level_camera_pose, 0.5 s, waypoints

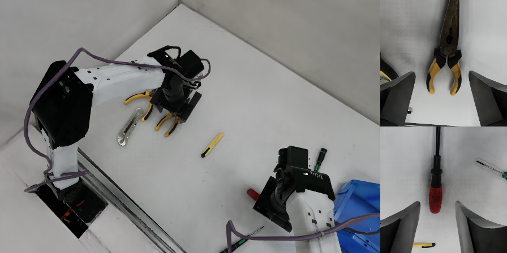R 201 714 62, 13 98 -12, -57 -2 -82, 51. L -67 730 339, 4 99 12, 86 3 -51, 78. Camera 759, -1 93 37, 100 1 0
R550678266513598488443498418051 L483683335504599512586503449078

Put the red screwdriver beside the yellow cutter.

R550679266513598488443498418050 L460655319520591536586501449078
